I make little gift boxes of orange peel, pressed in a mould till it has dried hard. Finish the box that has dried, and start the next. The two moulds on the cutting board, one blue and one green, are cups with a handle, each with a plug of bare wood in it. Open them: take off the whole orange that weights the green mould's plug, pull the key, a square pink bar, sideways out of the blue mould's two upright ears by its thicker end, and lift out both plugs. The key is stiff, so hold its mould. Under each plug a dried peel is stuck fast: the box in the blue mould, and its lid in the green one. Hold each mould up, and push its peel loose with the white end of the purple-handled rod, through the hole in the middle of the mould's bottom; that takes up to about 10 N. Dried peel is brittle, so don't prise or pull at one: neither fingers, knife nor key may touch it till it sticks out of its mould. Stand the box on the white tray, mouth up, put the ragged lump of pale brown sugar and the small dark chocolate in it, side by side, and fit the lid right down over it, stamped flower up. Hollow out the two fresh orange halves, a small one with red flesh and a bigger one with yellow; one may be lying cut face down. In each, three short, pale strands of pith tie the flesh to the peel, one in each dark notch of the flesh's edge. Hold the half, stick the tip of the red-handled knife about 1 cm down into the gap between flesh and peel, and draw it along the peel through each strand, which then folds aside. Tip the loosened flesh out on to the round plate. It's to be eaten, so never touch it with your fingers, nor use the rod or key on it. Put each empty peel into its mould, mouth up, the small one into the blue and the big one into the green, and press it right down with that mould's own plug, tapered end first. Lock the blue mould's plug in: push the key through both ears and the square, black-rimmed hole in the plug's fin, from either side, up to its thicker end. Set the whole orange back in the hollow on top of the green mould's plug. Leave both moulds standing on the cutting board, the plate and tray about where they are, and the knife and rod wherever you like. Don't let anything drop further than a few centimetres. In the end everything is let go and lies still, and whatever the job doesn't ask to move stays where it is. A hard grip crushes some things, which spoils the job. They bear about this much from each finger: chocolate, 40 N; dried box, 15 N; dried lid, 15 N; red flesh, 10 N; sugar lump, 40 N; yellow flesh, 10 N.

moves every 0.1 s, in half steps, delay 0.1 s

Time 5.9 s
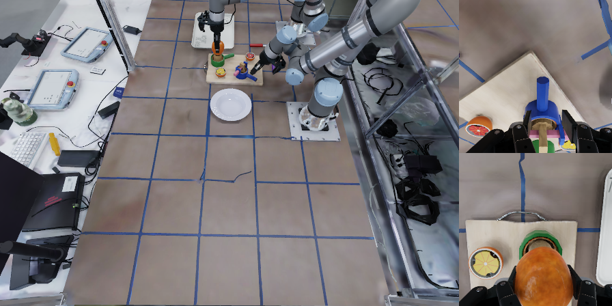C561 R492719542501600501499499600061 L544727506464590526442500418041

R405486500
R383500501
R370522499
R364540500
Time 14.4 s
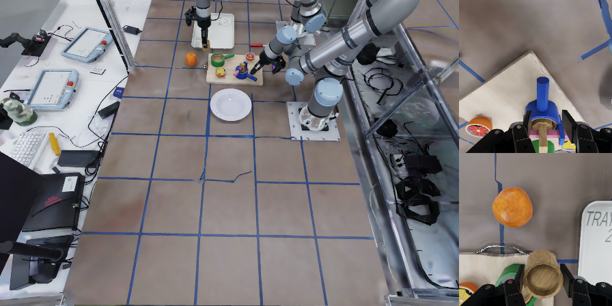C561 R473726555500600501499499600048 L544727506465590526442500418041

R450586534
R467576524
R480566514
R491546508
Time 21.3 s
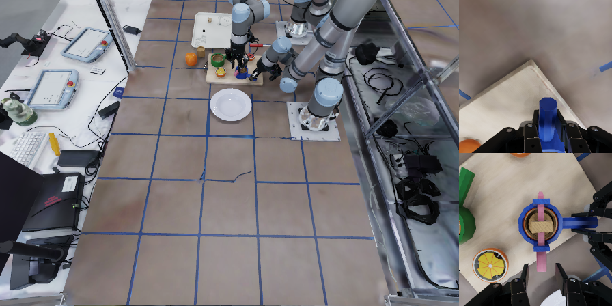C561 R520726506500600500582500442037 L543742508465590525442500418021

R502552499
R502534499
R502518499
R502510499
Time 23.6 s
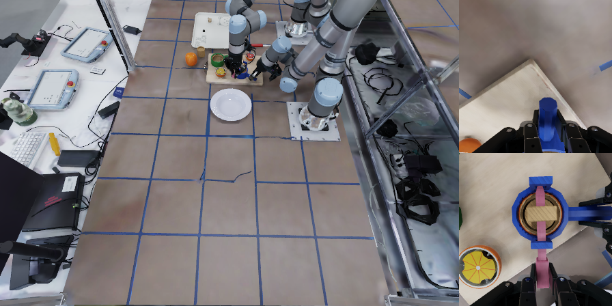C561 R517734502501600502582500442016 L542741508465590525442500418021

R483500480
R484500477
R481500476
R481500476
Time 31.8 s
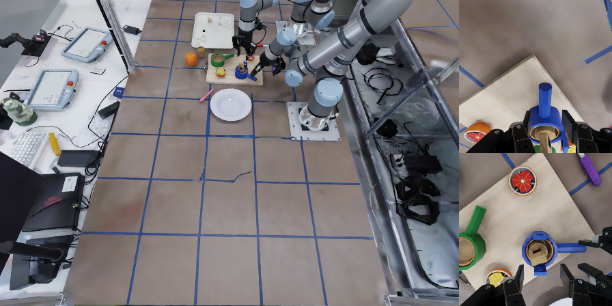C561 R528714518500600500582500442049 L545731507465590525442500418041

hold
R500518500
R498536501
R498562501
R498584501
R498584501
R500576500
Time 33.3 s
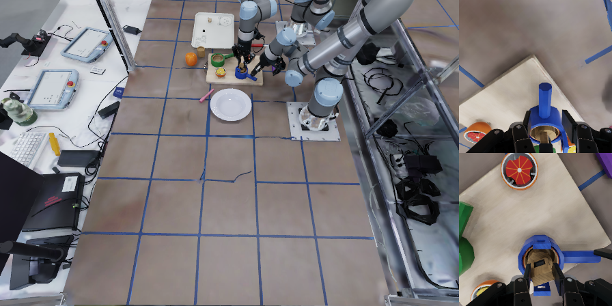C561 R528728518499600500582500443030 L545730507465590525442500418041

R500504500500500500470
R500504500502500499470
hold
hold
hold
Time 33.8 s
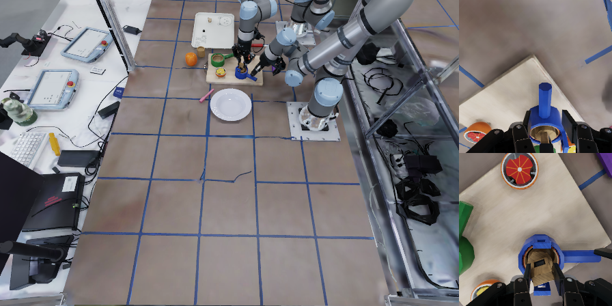C561 R528728518499600500582501443030 L545730507465590525442500418041

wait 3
R501486502 L500500479499500498500
R501468502 L498502462497500495500
R502428499 L500502412491500489500
R500390493 L502502372488500484500
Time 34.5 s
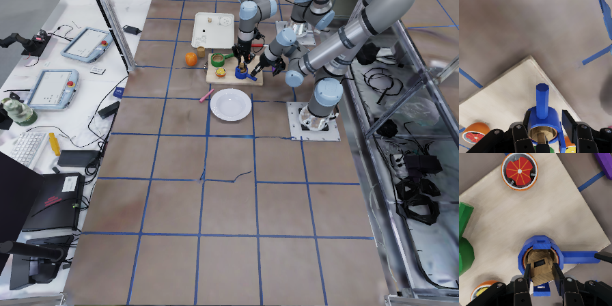C561 R528726518500600500582500443030 L545730504466591524442500418041

R501372481 L503502327485500479500
R502366471 L504502296482500473500
R502382452 L505502282481500472500
R503398438 L507502276481500472500
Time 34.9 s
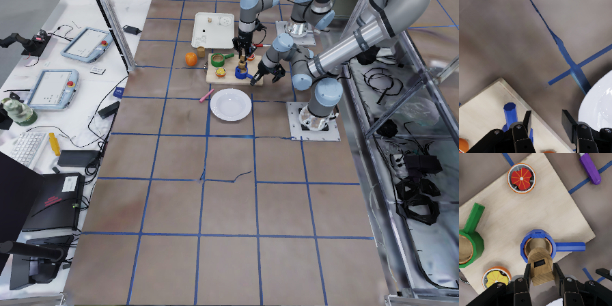C561 R528711515500600500582500443030 L544731482475595517442499418041

R505428421 L506500295482500473500
R505452409 L505498314484500477500
R506490406 L506498355489500481500
R505518409 L505498389492500486500
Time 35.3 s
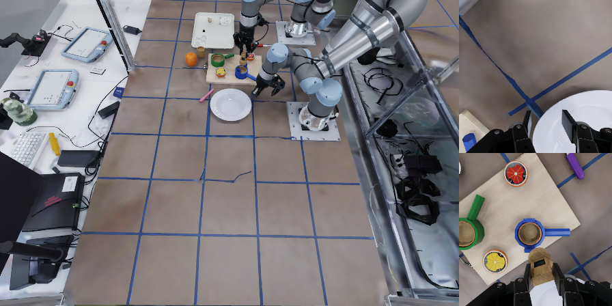C561 R529703506500600500582500443030 L545731458485598510442500418041

R504552424 L503498426495500491500
R504576440 L502498455497502495500
R501610451 L500498477
R501636458 L500498488
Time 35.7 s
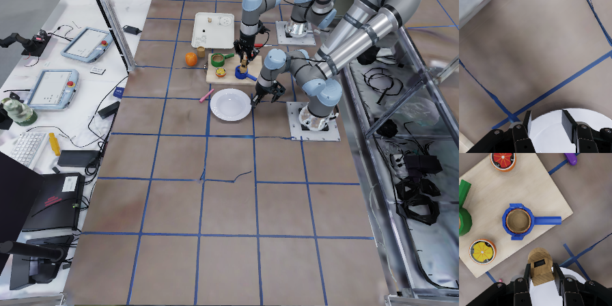C561 R529709497499600500582500443030 L545731450489599508442500418041

R501644467 L500500496
R503642473
R502618483
R501594490
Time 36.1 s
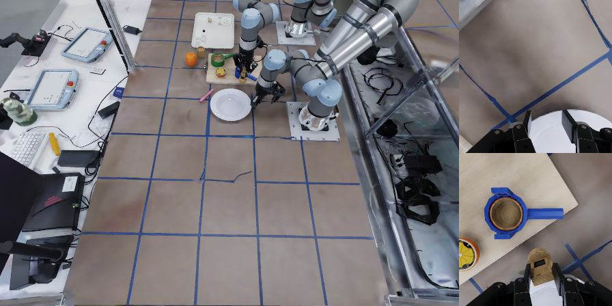C561 R529726493499600500582500443030 L545731449489599508442500419041

R502564496
R502540499
R502522499498500501514
R500512500498500501514
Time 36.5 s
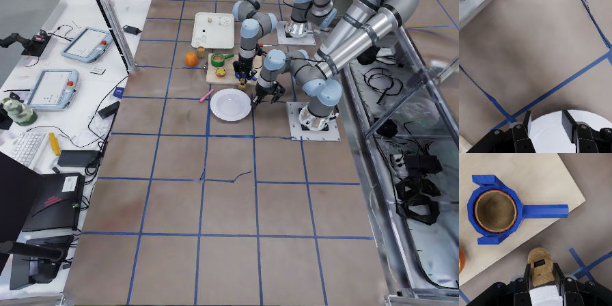C561 R530733493499600500582501443030 L545731449489599508442500419041

R500508500500500500514
R500504500500500500514
R500504500500500500511
hold
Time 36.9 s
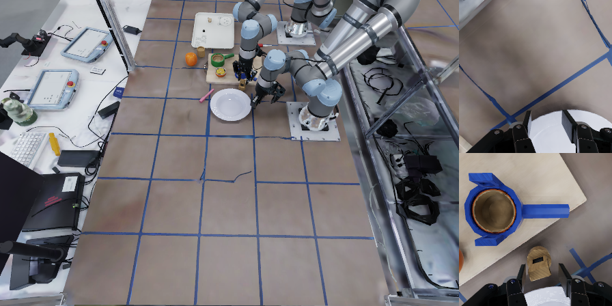C561 R530733492499600500582501443044 L545731449489599508442500419041

hold
hold
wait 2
R500484500 L504500511499490498500
R500464500 L509500523497482495500
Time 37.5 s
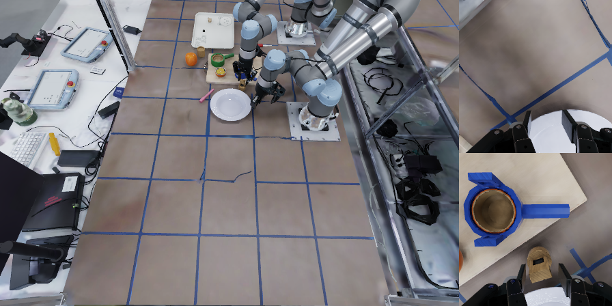C561 R530733492499600500582501443044 L545731449489599508442500419041

R495442507 L521502552495460491500
R490422510 L531504577492442486500
R475428528 L542504605492422482500
R462440543 L552506625491408477500
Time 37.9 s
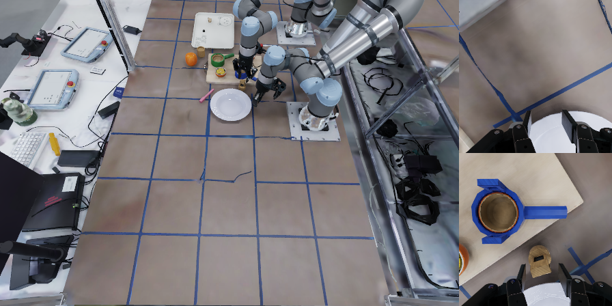C561 R529727494499600500582500443044 L548731456492600504457501410041

R445458564 L559506641494396474500
R431472580 L563508653496390472500
R428484588500492500500 L566508661499384470500
R432490590500484500500 L569508666501380469500
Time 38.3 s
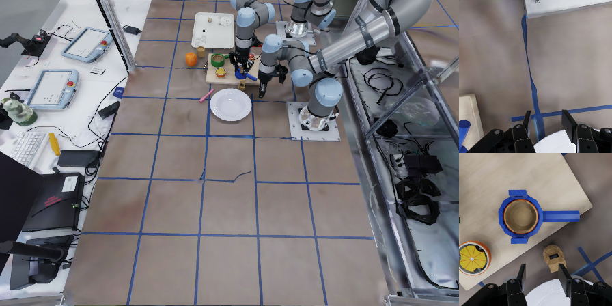C561 R522723501499600500582500443044 L554732472502600501497501400041

R455492574500466500500 L571508669505378469500
R477494560500450500500 L571508674509376467500
R506494538500428500500 L572508676512374470500
R529494522500412500500 L571506674515376470500
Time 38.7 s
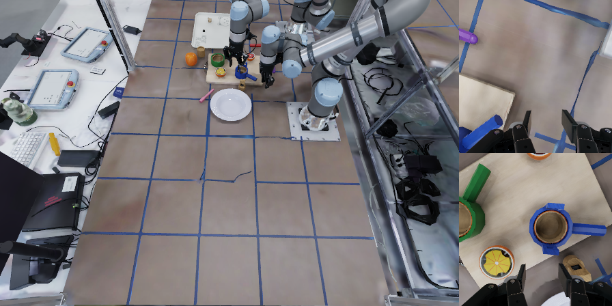C561 R518723510500600500590500457044 L562733492512599508545502411041

R545498511500396500500 L570506672520378475500
R558500504500386500500 L566506670524380477500
R564504500500378500500 L564506662526384480500
R568508498498374501500 L563508656525390483500
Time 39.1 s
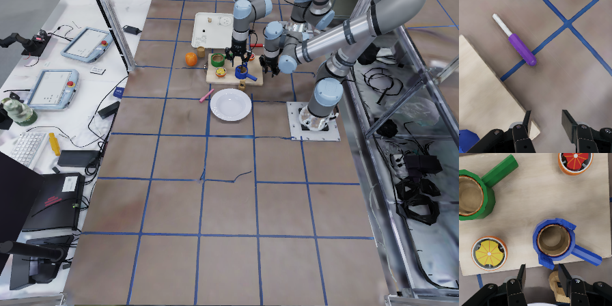C561 R523723511500600500600500499044 L570733513514596523583502445041

R571514498498374501500 L556506636524402486500
R571518498498372501500 L550504621522414490500
R566520499501380502500 L540504592517434493500
R563520498501388502500 L531502570514450496500
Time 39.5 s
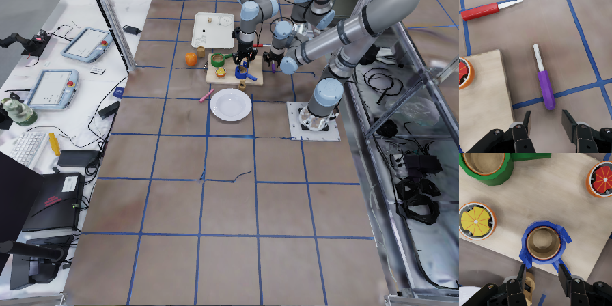C561 R532726511500600500587500550044 L576734530506593536598501482041

R550518499501408502500 L522502545510468497500
R538514498501428502500 L513502527506480499500
R525508499500452500500 L508502514503490498500
R515502498500472500500 L506502506
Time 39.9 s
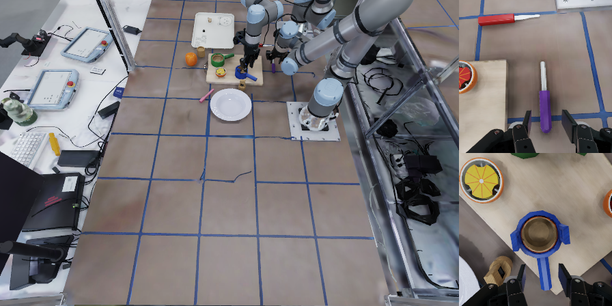C561 R537728511500600500563500578044 L578734535502591540600500495041

R509498499500484500500 L504502502
R503496498498492501500
R502496499
R500496500
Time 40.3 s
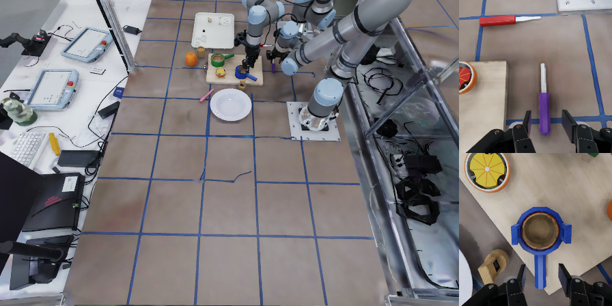C561 R538729511500600500557500582044 L578734535502591541600500496041

R500496500
R500496500
R499494498
R499496498
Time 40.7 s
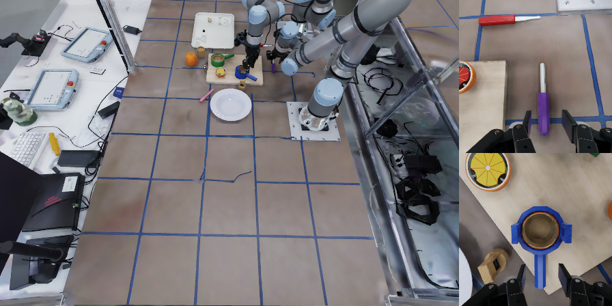C561 R539728511500600500557500582044 L578734535502591541600500496041

R499496498
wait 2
R498514501 L499516505
R498532501 L499532510
R498558501 L499558514
R499582503 L499578519
R500582500 L501576518
R501576502 L502570515
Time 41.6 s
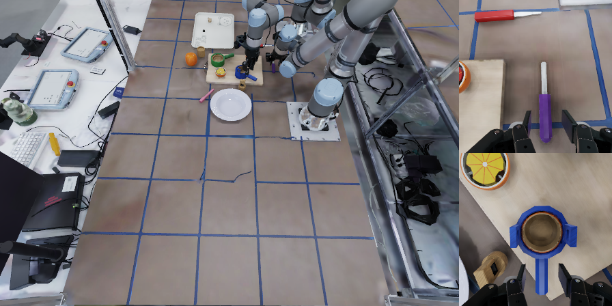C561 R538735511499600499557501582044 L578741537502591541600500496041

R501554502 L502550511
R501536502 L501532506
R501522502 L502518503500498500460
R501512502 L501510502500498500460
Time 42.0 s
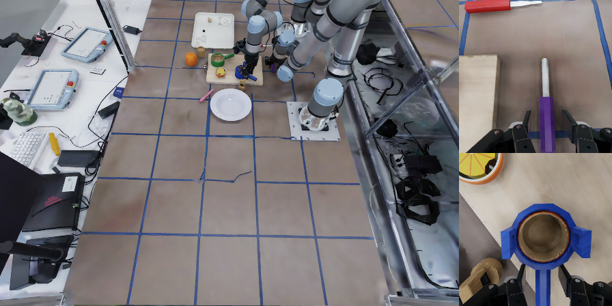C561 R538741511499600499557501582044 L578747538502591541600500496041

R501508502502500499460 L500504500500498500460
R501506502502500499460 L500500500
R501504502502500499460 L500498500498500501471
L500498500498500501481
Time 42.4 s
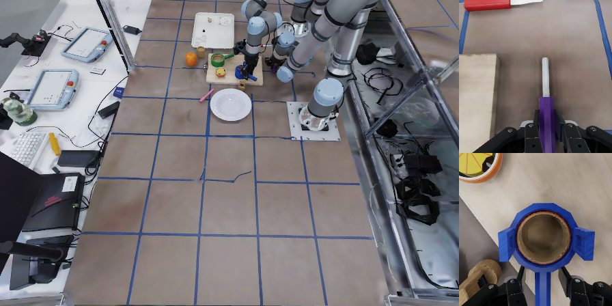C561 R538742511500600500557500582031 L578748539502591541600500497019

R500500500500500500470 L500498500498500501481
R500500500500500500480 L498498501500500500481
R500500500500500500480
R500500500500500500480
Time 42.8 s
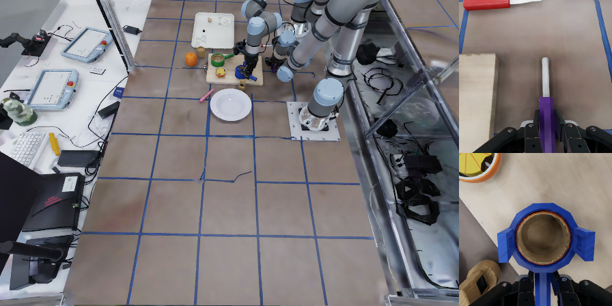C561 R538742511500600500557500582020 L579748538502591540600500497019

R500482500
R500466500
R497446506498504497490 L498484501
R492428509493506492490 L498468501
R485428522487510482490 L492452498503498501490
R478432534479514473490 L486440496505496501490
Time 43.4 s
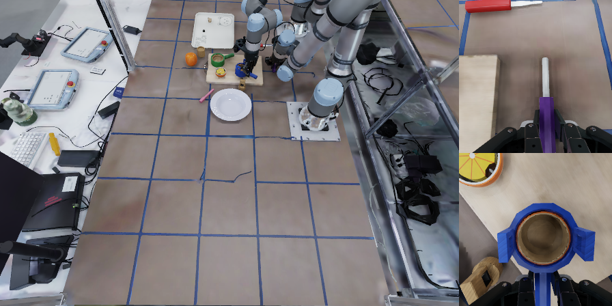C561 R538736512502600498558500581020 L578745539502591541600500497019

R468430556466522457490 L469446490510490501490
R457426573452530445490 L453456486514484501490
R447418588438538434490 L421468476524474502490
R440410600428542428490 L398478467533464501490
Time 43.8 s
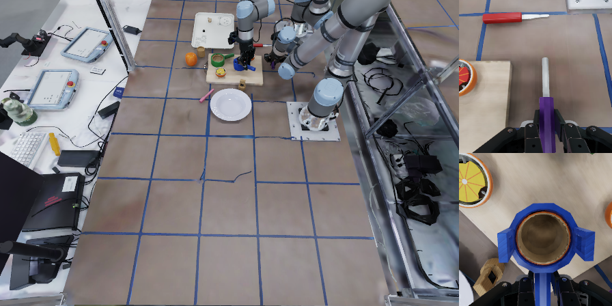C561 R534728519520596483566500575020 L574739537499589545600500501019

R436406604421544428490 L361482456545452506490
R434402605416546431490 L333484447553442508490
R435410595421544440490 L323488443555440512490
R439416586427540450490 L321488440555438514490
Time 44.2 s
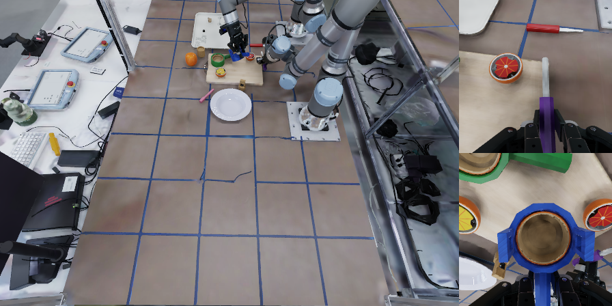C561 R527718531542575449578499562020 L556737533486579560598500522019

R451434568441532462490 L341492445547446517490
R461450553454524473490 L361494451541452515490
R473468534471516482490 L395496462531464514490
R484480521482510489490 L421498472525472511490
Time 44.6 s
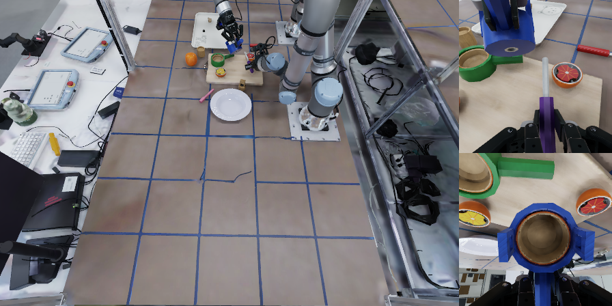C561 R522710539544554428585500552020 L537736526467564569590500543019

R490488510492506493490 L450500481516482507490
R494494506 L471500489509488504490
R497496502 L484500493504494502490
L494500497
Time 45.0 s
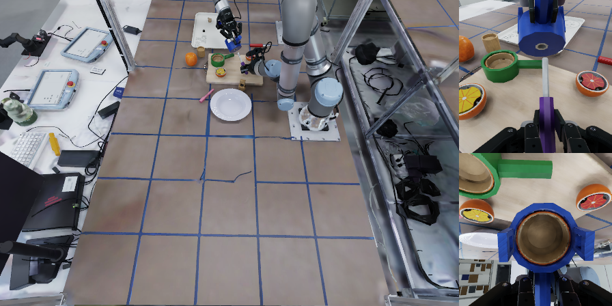C561 R521709540543550425587500550020 L531735524460559570587500550019

hold
hold
hold
hold
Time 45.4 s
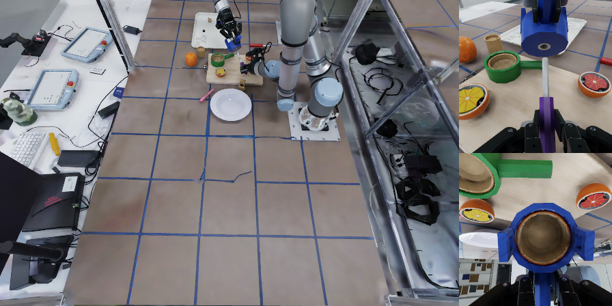C561 R521709540543550425587500550020 L531735524459559570586500550019

L498500504
L494496510
L491494517
L489490520
L489488520
L489488520
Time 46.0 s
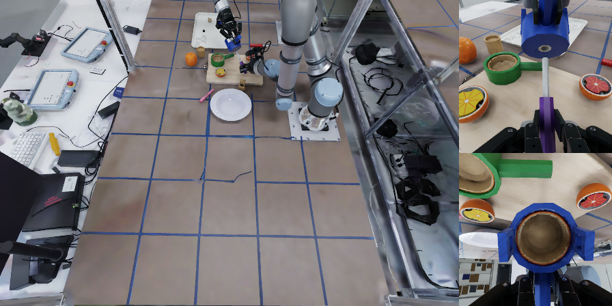C561 R521709540543550425587499550020 L529735526459559570586500551019

L489488518
L493490516
L492490514
L494490513
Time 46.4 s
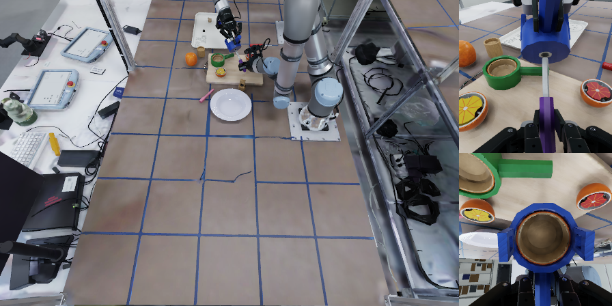C561 R521709540543550425587500550020 L528734528459559570586500551019

L494490513
L494490513
L494490513
L492490514
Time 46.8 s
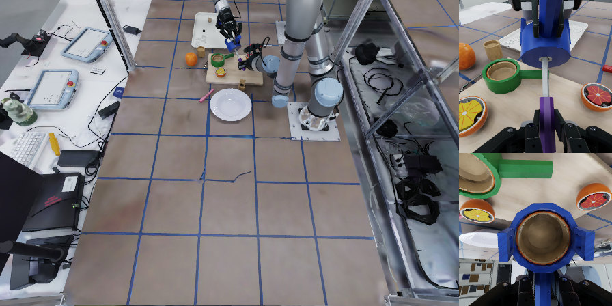C561 R521709540543550425587500550020 L527733529459559570586500551019

L493490516
L493490516
L491488517
L491488517
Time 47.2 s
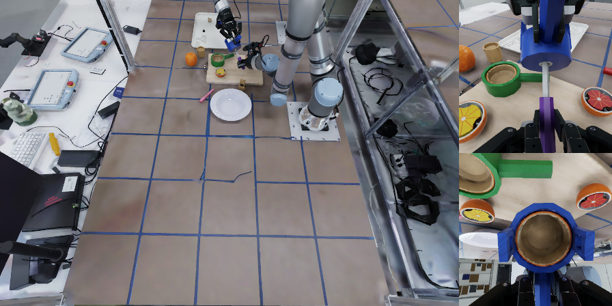C561 R521709540543550425587500550020 L526732531459559570586500551019

L491488517
L491488517
L493488516
L492488514
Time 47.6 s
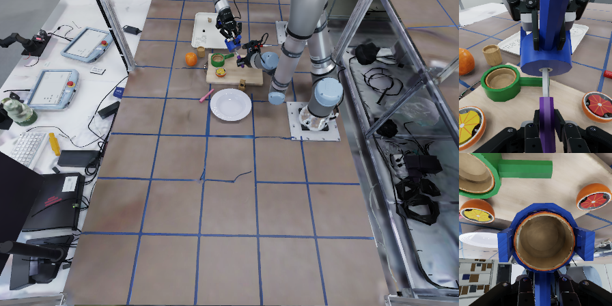C561 R521709540543550425587500550020 L525731533459559570586500551019

L494490510
L497494506
L499496505
L499496503
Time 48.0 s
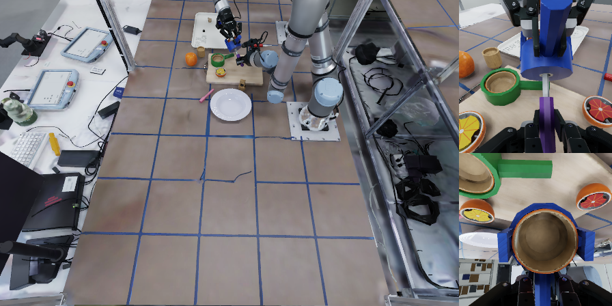C561 R521709540543550425587499550020 L525730534459559570586500551019

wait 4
L507508489
L515516478
L528530456
L538544438
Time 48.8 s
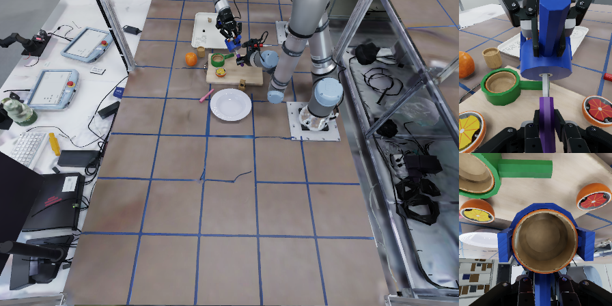C561 R521709540543550425587500550020 L526730532459559570586501550019

L542548429
L544550428
R505508493507496505490 L528534437
R510516485513492511490 L514516445
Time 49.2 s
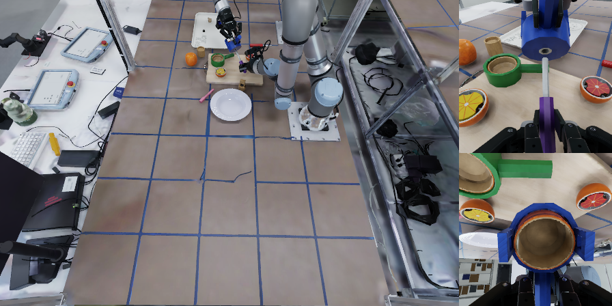C561 R521709540543550425587499550020 L530736524459559570586501550019

R523534464531484521490 L486486452
R535548445545478529490 L463462457
R546566424560470544490 L435432452
R554580411571464554490 L413408446
